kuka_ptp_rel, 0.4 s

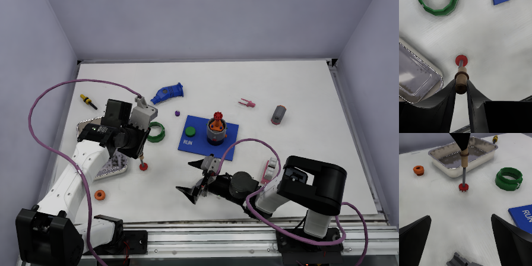R joints 65 104 23 81 0 -1, 180 81 111, 42 91 0, 91 -42 1, 85. L joints -13 68 56 -47 8 14, 259 231 143, 44 -26 -86, -49 -87 1, 15. Camera -155 47 969, 50 -1 -87, -1 -100 1

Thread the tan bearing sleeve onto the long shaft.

R: GRIP(86.2)
L: PTP_REL {A1 0.05, A2 -0.25, A3 -0.17, A4 0.06, A5 0.00, A6 0.20}
L: GRIP(0.0)
